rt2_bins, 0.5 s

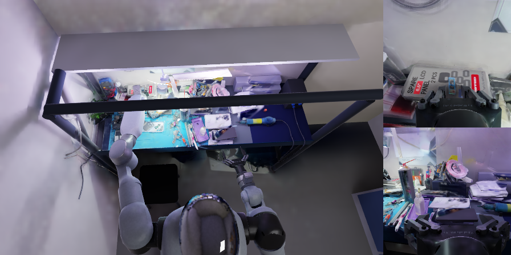R 415 -211 121, 95 16 -28, 16 -99 -3, 102. L 879 326 62, 75 7 -66, 9 -100 0, 32. Camera 9 39 1302, 42 -2 -91, -5 -100 0

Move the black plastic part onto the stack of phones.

0 128 128 128 128 128 128 0 123 129 141 128 128 129 165
